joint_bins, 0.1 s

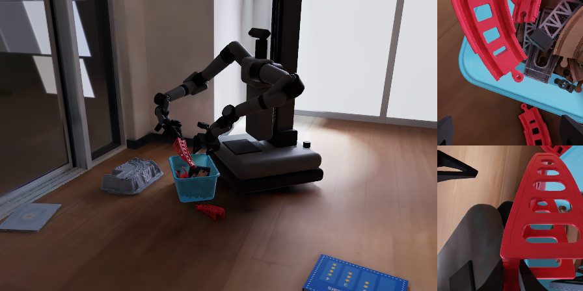R joints -41 24 -45 -77 36 63 -73, 456 9 283, -41 79 -46, 52 -22 -83, 8. L joints -12 90 -36 -141 14 23 -25, 406 180 268, 33 -43 -84, -94 -19 -27, 69. Torso joints 32. Base. Camera 888 1773 908, -32 -88 -34, -94 34 0

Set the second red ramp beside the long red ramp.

128 125 129 133 129 131 126 0 124 117 126 117 127 147 135 198 128 128 128 128
